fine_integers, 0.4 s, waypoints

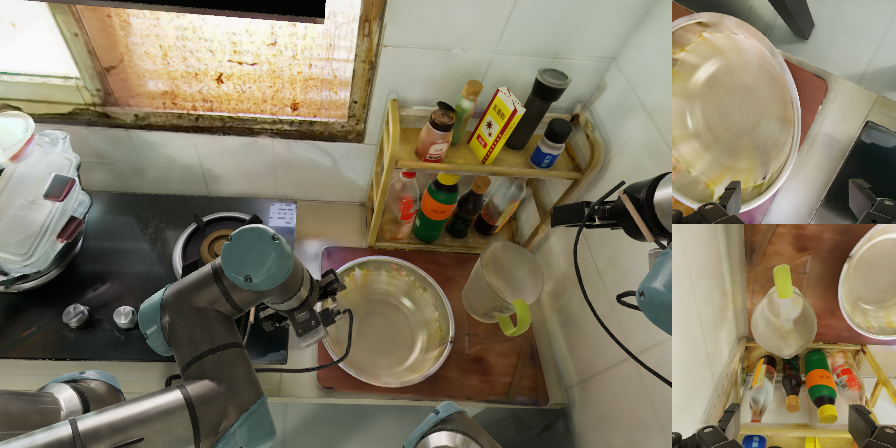R 381 -361 426, 48 2 -88, -3 100 0, 87. L 322 36 197, 21 -21 -96, -43 86 -28, 88. Camera 12 36 919, 57 -5 -82, 2 -100 7
38117,-36113,42581,-429,26396,119,8731,32221,3618,19684,-7049,28786,-3866,8760

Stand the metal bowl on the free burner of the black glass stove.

38117,-36113,42582,-429,26396,119,8731,27005,-351,14987,-8697,29139,-3791,8760
